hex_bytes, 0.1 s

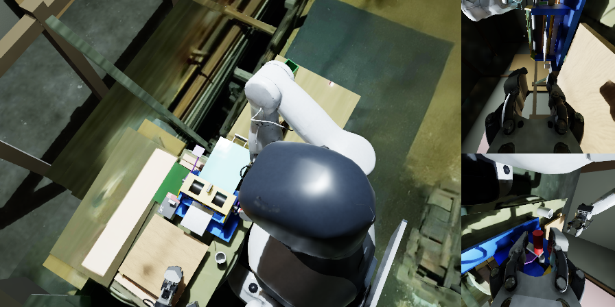R 66 1185 134, -22 63 -75, -30 -77 -56, 39. L -190 1176 -54, 33 0 94, 0 100 0, 34. Camera 1337, 0 95 31, 100 0 0

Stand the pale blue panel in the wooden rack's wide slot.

7F57F174B8027FA814AA9800800800800800800B39
